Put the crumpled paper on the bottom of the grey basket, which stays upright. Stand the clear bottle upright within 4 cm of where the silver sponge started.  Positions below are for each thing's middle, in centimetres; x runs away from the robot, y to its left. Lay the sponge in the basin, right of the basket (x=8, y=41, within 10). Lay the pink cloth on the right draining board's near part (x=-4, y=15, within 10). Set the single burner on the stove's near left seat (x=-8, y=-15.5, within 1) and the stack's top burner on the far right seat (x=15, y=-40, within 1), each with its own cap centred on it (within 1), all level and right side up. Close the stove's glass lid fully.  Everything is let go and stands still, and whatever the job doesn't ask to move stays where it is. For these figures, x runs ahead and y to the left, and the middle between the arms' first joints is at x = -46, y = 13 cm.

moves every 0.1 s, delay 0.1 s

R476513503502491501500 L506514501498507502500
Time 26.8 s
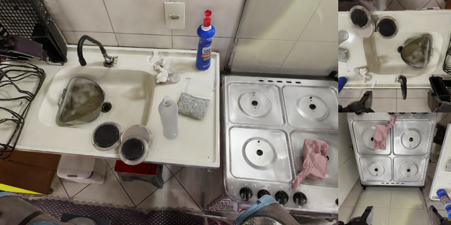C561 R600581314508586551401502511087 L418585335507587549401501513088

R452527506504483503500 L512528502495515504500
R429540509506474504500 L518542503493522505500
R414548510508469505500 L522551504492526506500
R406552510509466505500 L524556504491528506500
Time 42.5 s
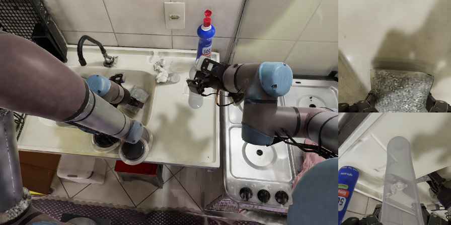C561 R514647366448564556427500431078 L449711381520591536412500548088

R500503499499500500509 L499503499
R500502499
hold
hold
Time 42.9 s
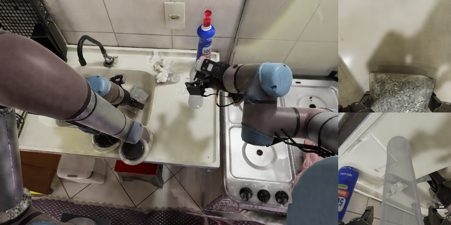C561 R514648365448564556427500431087 L449712381520591535412500548087

L500498500
hold
hold
hold
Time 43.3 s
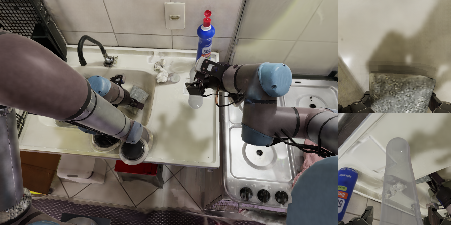C561 R514648365448565555427499431087 L449712381520591535412500548087

hold
hold
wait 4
R514484486 L498486496
R528467471 L495470491
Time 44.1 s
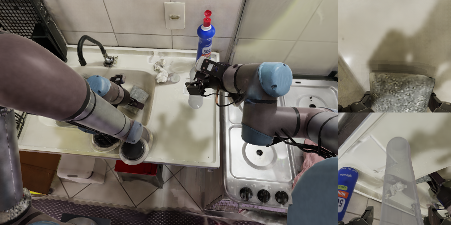C561 R514647365448564556427500431087 L449712381520591535412500548087

R545457457498502500500 L495456487
R558453448496504500500 L495446485500501501500
R572470449491512498500 L499442483499503502500
R583488452485519497500 L502439483498504503500
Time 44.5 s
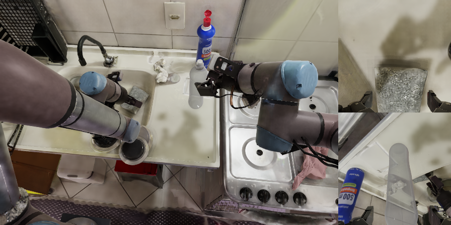C561 R526637355449566556426499433087 L447701378520592535413500548087

R591506456481525496500 L508439482497506503500
R596518459478529495500 L511438483496507504500
R599524460476531495500 L515439485495509505483
R600526460475532495500 L518440488494510505483
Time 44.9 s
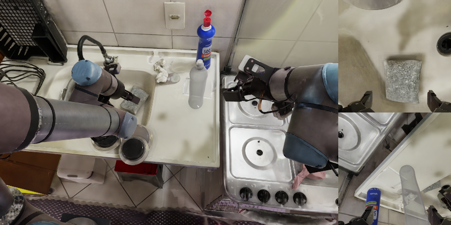C561 R548638345463576554413493450087 L449686374518593532415499553087

R601527460475532495500 L524443495493512507483
R601527460474532495500 L529446501492514507490
R600530460475531495500 L535456512492515508494
R599532460476531495500 L539464521491516509500
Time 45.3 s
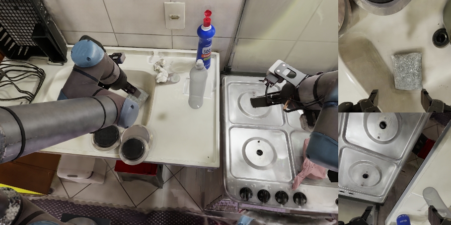C561 R572644336480587544403490477087 L455673373516596524421498561070

R595539459477529496500 L542475530491517509500
R592546458479527496500 L544483536491517509500
R586555458481525497500 L545491541490517509500
R581562457482523497500 L545496544491517509500
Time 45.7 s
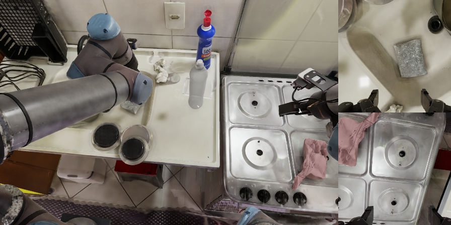C561 R595654327493595531400491502087 L465667380511598515430497572070

R577568456483521497500 L545499545491517509500
R575570456484520497500 L545501546491516509500
R573571456485519497500 L545502547491516509500
R573572456485519497500 L545503547491516509500
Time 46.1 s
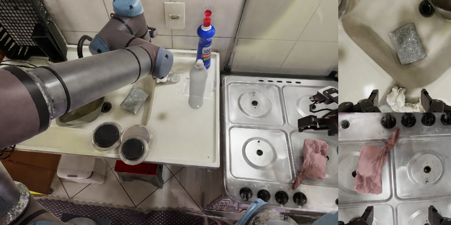C561 R613669317500598518402496520087 L476667391505600506441498581070

R555555466489515498500 L534503536493512507500
R537539476492510499500 L523503524495509504500
R520523485495506500500 L514502513497505502500
R509512492497503500500 L507502506498503501500
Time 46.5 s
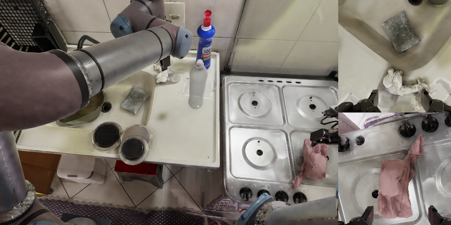C561 R626682310503599510405500532087 L483667399500600501449500586070

R504507495 L504501503
R501504497 L503501501
R500502498 L502501501
hold
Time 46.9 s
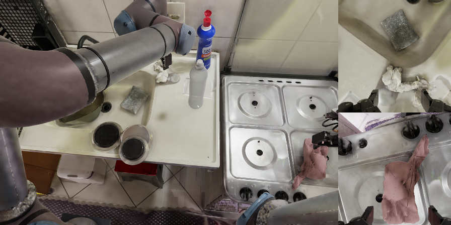C561 R627683309503600508406500533087 L484667400500600500450500587070

hold
hold
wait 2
R498514502501498500500 L496511494500498500500
R497530503 L494522489
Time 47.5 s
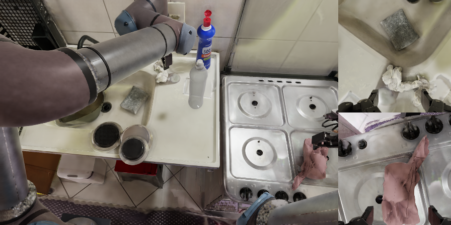C561 R627684308503600508406500533087 L484668400500600500451500587070

R497542504501497500500 L492532486500497500500
R497549503500497500500 L492537485500497500500
R498550503 L494540487
R498549502 L495541489
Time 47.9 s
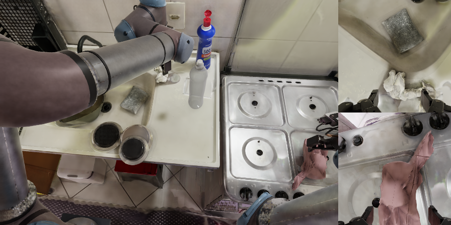C561 R626693309503600508405500531087 L483675397500600500449500586070

R499548501 L496542493
R499547500 L498540495
R500536500500500500460 L499530497500499500460
R500525500500500500460 L499521499500499500460
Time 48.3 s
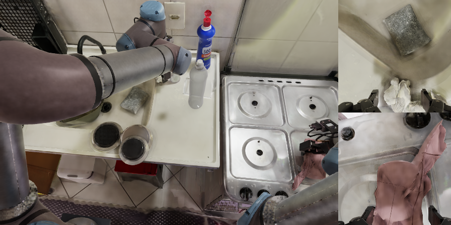C561 R626705309503600508405500530087 L482685395500600500448500585070

R500514500500500500460 L500512499500499500460
R500507500 L500506500
R499504500500500500460 L500503500500500500460
R498501498499500500460 L500502500500500500460
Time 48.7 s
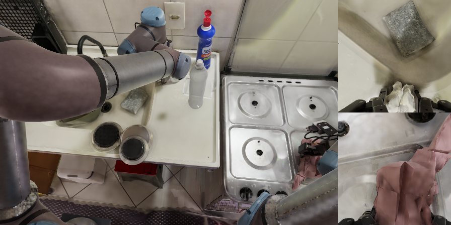C561 R626707310503600509405500530070 L482688395500600500447500585039

R500500500500500500500 L500500500
R500500500500500500504
R500499500
R500498500 L500500500500500500514
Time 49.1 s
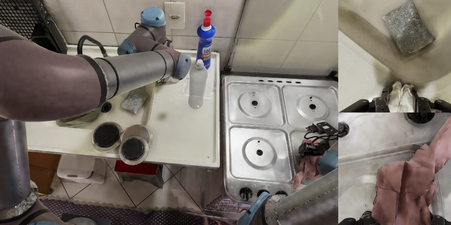C561 R626707310503600509405500530068 L482688395500600500447500585038

hold
hold
hold
L500500500500500500496
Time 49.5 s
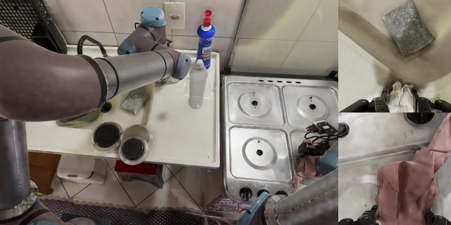C561 R626707309503600509405500530073 L482688395500600500447500585053

L500499500500500500486
L500499500500500500486
L500499500500500500486
hold
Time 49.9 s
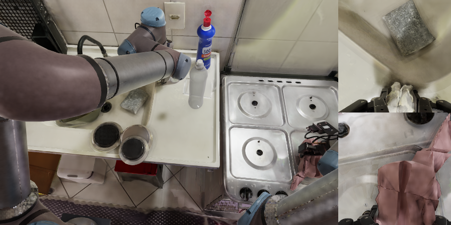C561 R626706309503600509405500530073 L482688395500600500447500585039

hold
hold
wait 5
R500496500500500500460 L500490501500500500461
R500493500500500500460 L500480501500500500461
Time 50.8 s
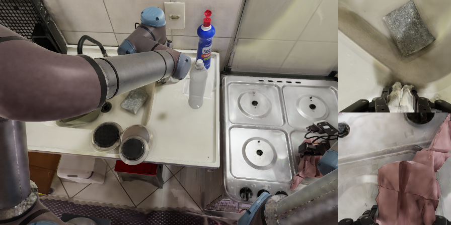C561 R626706309503600509405500530073 L482688395500600500447500585039

R500484500500500500460 L500471500500500500461
R500477499 L500465500
R500463500500500500460 L500461500
R500451500500500500460 L500460500
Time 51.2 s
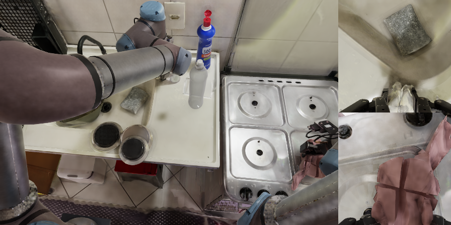C561 R626702309503600509405500530067 L482681395500600500447500585038

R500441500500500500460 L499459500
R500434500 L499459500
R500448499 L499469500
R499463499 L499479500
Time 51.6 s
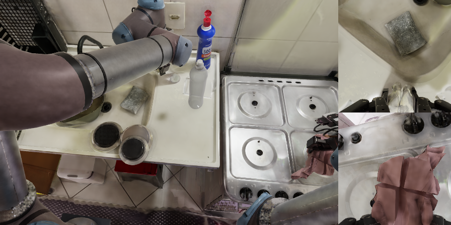C561 R626689310503600509405500530067 L482671395500600500447500585036

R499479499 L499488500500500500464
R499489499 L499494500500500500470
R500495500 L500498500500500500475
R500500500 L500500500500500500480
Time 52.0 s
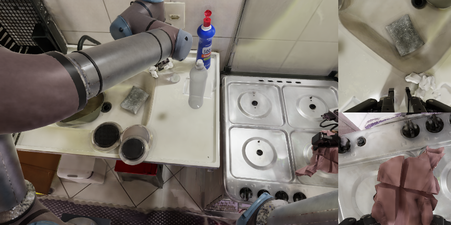C561 R626684309503600509405500530067 L482667395500600500447500585015

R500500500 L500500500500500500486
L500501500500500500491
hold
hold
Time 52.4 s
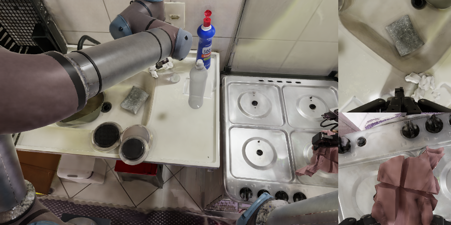C561 R626683309503600509405500530067 L482667395500600500447500585000

hold
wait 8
L502500507500507500540
L504500514500514500540
L506499521500521500540
